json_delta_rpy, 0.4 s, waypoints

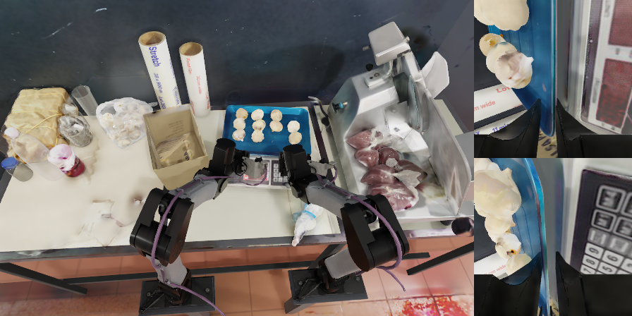R 408 -141 103, 82 -15 -56, -55 8 -83, 14. L 437 36 112, 73 -44 -52, -54 8 -84, 14. Camera -133 50 939, 54 -3 -84, -7 -100 -1

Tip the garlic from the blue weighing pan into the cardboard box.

{"right": {"position": {"x": 2.2, "y": 0.1, "z": 2.0}, "rotation": {"roll": 0.0, "pitch": -0.2, "yaw": 0.1}, "grip": 0.15}, "left": {"position": {"x": -0.6, "y": 1.4, "z": -8.1}, "rotation": {"roll": 0.4, "pitch": 1.0, "yaw": -0.1}, "grip": 0.15}}
